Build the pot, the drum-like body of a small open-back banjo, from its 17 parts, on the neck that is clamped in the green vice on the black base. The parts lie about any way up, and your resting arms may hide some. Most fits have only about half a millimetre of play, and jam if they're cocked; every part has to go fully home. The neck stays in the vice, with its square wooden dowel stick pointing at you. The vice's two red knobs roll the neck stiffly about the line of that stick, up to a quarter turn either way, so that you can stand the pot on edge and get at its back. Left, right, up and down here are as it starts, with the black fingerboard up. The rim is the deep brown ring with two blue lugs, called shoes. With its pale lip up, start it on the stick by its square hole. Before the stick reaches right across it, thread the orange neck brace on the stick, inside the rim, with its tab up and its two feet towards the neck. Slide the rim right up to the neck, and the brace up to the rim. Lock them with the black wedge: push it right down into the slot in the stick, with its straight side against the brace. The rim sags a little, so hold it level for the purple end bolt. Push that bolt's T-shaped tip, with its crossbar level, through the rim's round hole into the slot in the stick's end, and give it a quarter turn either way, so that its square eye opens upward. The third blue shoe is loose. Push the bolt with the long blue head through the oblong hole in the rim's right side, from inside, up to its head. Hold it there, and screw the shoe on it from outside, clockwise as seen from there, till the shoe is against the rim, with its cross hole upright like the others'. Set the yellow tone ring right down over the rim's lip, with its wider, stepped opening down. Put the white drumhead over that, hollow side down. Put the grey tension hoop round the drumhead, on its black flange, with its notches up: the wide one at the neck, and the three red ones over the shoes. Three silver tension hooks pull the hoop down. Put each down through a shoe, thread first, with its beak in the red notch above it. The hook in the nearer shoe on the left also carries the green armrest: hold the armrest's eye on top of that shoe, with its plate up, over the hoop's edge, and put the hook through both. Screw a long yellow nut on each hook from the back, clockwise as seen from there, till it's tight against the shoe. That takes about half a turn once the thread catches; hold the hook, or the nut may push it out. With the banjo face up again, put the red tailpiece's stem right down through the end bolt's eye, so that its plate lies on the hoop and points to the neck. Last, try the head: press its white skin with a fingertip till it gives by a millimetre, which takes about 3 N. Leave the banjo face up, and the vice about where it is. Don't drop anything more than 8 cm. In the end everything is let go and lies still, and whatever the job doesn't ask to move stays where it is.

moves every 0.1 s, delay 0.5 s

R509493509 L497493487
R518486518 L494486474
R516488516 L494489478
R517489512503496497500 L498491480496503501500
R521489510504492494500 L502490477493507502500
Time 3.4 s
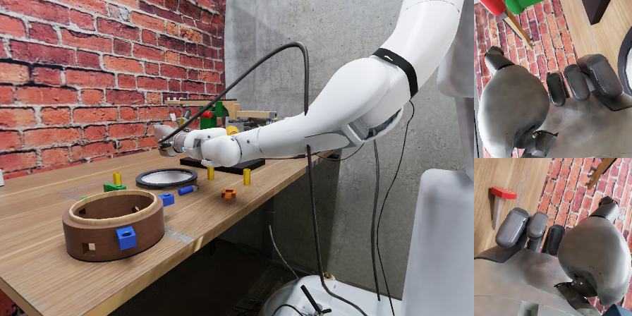C512 R499522549415500448548460422095e641499507 L454516465519485597414545524095e550498356

R524487512507490492500 L502489474489510503500
R520490505509488490500 L506492480487512503500
R518494499509487488500 L509495484486512502500
R518494499508488488500 L509496485486512502500
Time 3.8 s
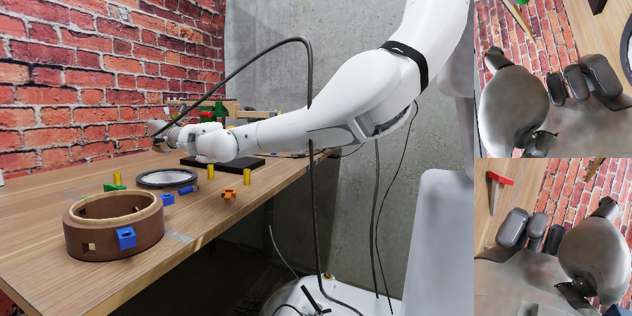C512 R504518554415501447548460422095e645497510 L452511458520486597414545525095e549496350

R517493498507488488500 L510496487485512502500
R517494497507488487500 L509495487485511501500
R517493496507489486500 L510493487485511501500
R518492496507489486500 L512494487484511500500
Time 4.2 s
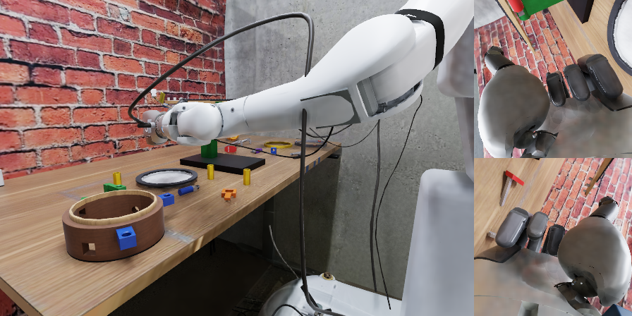C512 R512515557425517435555460426095e653489518 L454508450535502594417547530095e545487339

R519492494506490486500 L513495487484510500500
R520493495506490485500 L514495486484509499500
R522494492506491484500 L515496485483508498500
R523492493506492484500 L516495484483508498500
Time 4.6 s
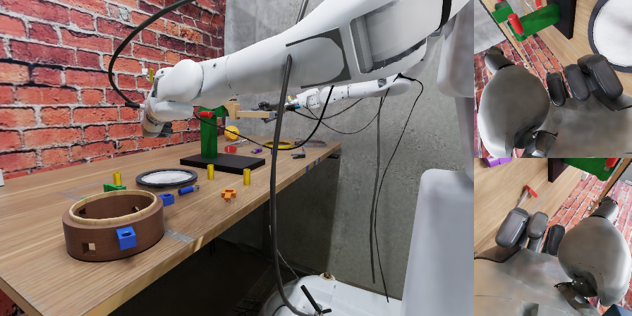C512 R520514555442535427559456432095e658478526 L459508444550521584422553533095e540476332

R525492491505493483500 L517494484483507498500
R526493491505494482500 L518495483482505498500
R527492491505495482500e500483505 L520494481482504497500e497485498
R528490490504496483500e499487504 L521493480482503497500e497490500
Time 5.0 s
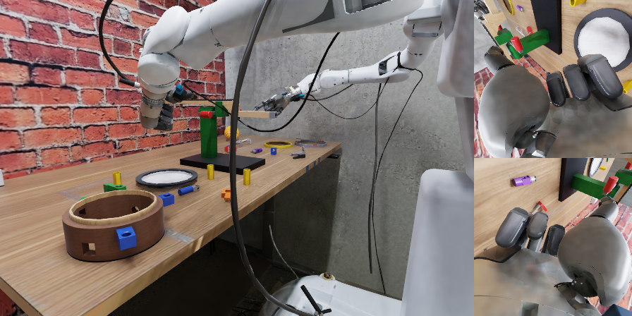C512 R528512553462551423558449437095e660466533 L464507438561537570427562530095e536464328

R527489489503498485500 L519492482484501497500
R525490491503500486500 L518493483486500497500
R521492493503500488500 L514494486489500498500
R516494494502500491500e499500500 L512496489491500498500e499501501
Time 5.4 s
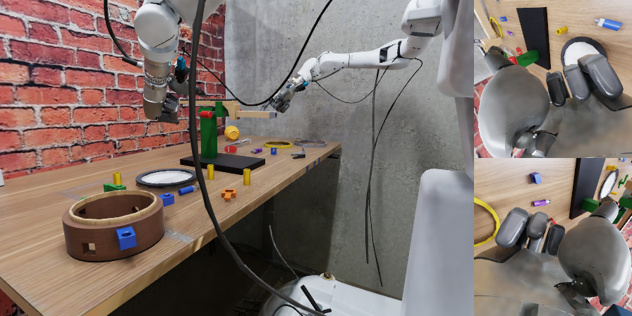C512 R540511550484564425549439438095e662455537 L472506430568550553432571518095e533453326

R513495495502501494500e499506499 L509497491493499499500e500507502
R510496494501501496500 L508496495496499499500
R509498494500500496500 L508499494496499499500
R508499497500501496500 L506500494496499499500
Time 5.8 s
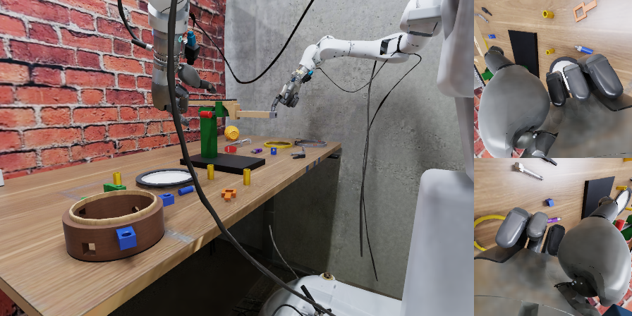C512 R551508546500568427536432436095e662449538 L479504423571557541437577503095e532448325

R507498498501501496500e498506500 L504499495496499499500e499506502
R507498497501500496500e498507499 L504498495497499499500e499508503
R505498494500500498500 L506497498498499499500
R505499496500501498500 L504499497
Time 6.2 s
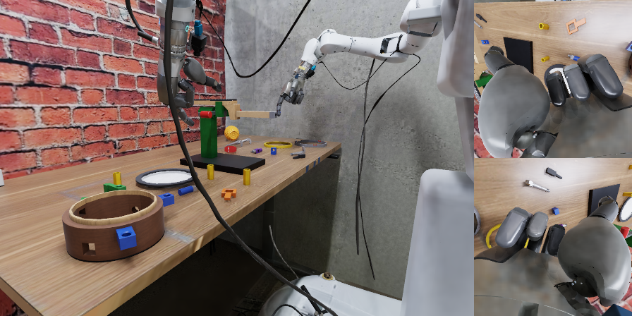C512 R556506544505570428530430435095e661449538 L483503419572559536438578495095e531449326

R503499499 L502500498
hold
hold
hold
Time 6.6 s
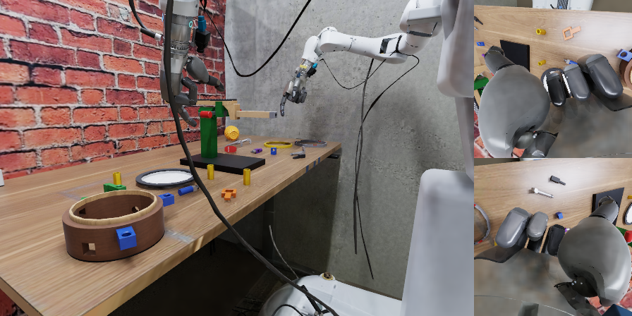C512 R559506543508570429525430434095e661449538 L485502417572560535440579489095e531449326

hold
R505499510500504500500 L491499489499496500500
R509498521499508500500 L481498478499491500500
R511498529499511500500 L473497471500487501500
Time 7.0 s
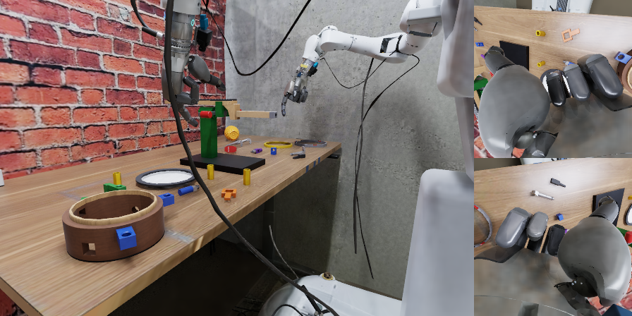C512 R560505543509570429523429433095e662449538 L485502417572560534440579489095e532448325

R507500519500507500500 L483499481500492500500
R509499518502505500500e506506496 L485499480499494502500e507506495
R512498522503506501500e509507495 L482497475498494504500e510508494
R514497526502508501500 L478496470499492505500
R511500518501506500500 L486497480499494504500
R511499520503505500500 L486498479498495504500
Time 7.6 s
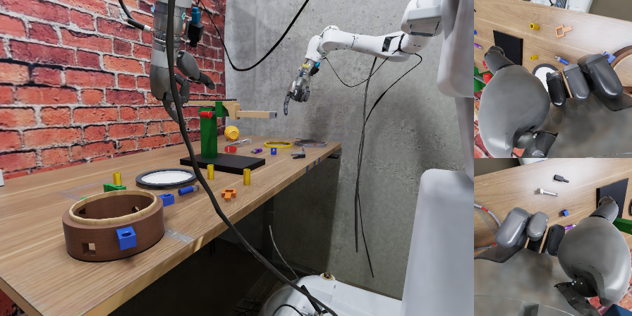C512 R563504550502569428517429432095e664448537 L479501409568560542441579482095e534447323

R514498523505505501500 L483497474498495506500
R516497528506506501500 L479495468497494508500
R512499518504504500500 L487497479498495505500
R512499518504503500500 L487497479498496505500
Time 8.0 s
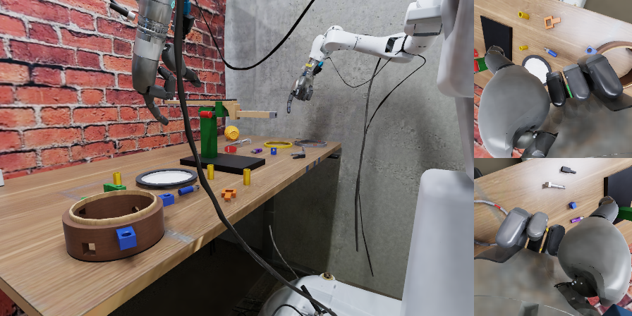C512 R567503558496572430512431429095e667449536 L472500400561565546439575475095e537448321

R514497522506503500500e507509495 L484497473497496507500
R515497523506504500500e507510495 L483496471497495507500
R510498515503503501500 L488497478498496505500
R510498513503502501500 L494499489499498502500
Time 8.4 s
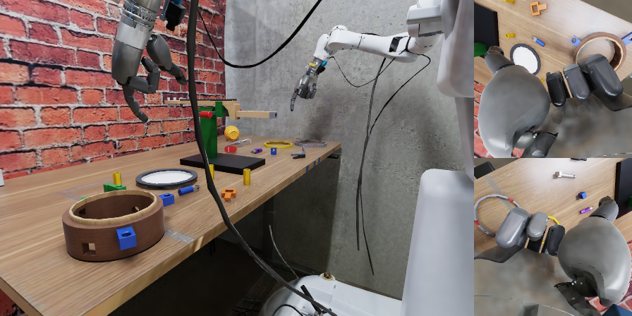C512 R572502567491576436508436424095e670449534 L465498390551572547434568468095e541449318

R510498514504502500500 L499500497
R509499512504502500500
R507499510503502500500
R506499508
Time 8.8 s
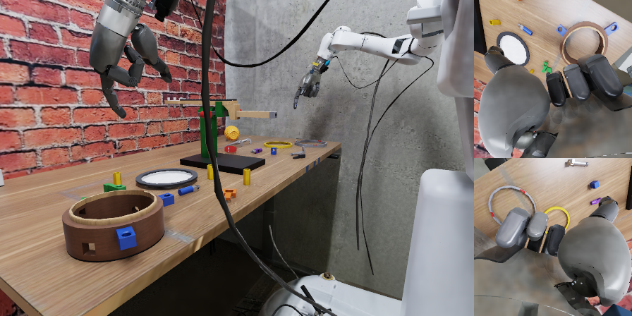C512 R576501575488581442504442418095e672451533 L459497381542578547430561462095e544450316

R505499507502501500500
R505499507
R505500506502501500500 Le500505501
R505499507 Le500505501
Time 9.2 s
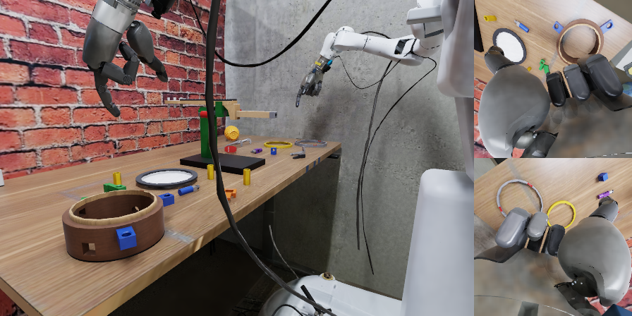C512 R580500580486584447502447415095e674452532 L458496379541578547430560461095e545451316

R504500505502501500500
R502500503
hold
hold
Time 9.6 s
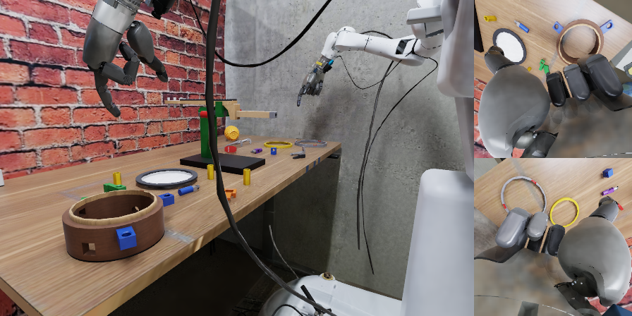C512 R582499583486585449501449414095e675452531 L458497379541578547430560460095e545451316

hold
hold
hold
hold
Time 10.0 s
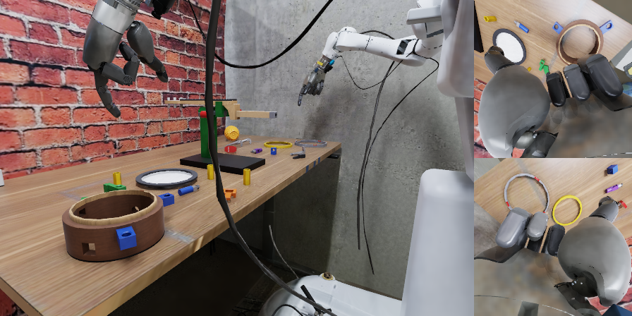C512 R583499584486586451500451413095e676453530 L458497379541578547430560461095e545452316

R495481504505500505500 L494482502501500507500
R491462508510500509500 L489464505503501514500
R489453509514500511500 L488454506504501518500
R490455508515499511500 L490456505503501518500
R492458506514499510500 L491459504502501518500
R493459505515499509500 L491460504502501518500
R496475502509499506500 L496476502501500510500
R498492499503499502500 L499492501500500503500
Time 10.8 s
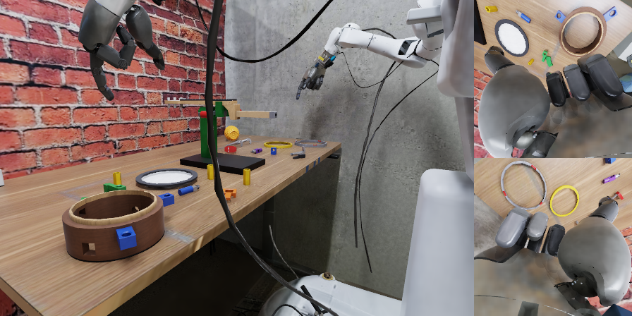C512 R581490587479589459504459409095e678455529 L455488380531582549423552462095e546454315

hold
hold
hold
L495512492497499501460
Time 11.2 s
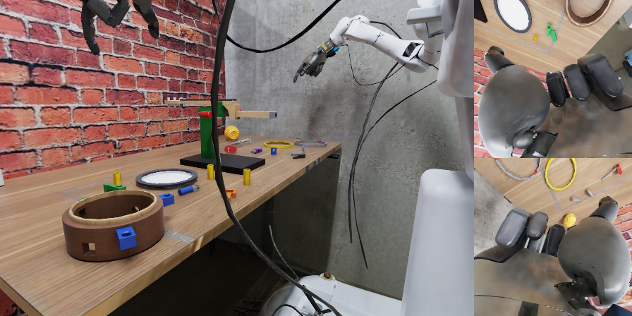C512 R578474590467592477508479403095e680459527 L452473382512585551413534464095e550458314

L490524484495498501460
L490531481495497500465
L490532480495497499484
L490532480494497500493
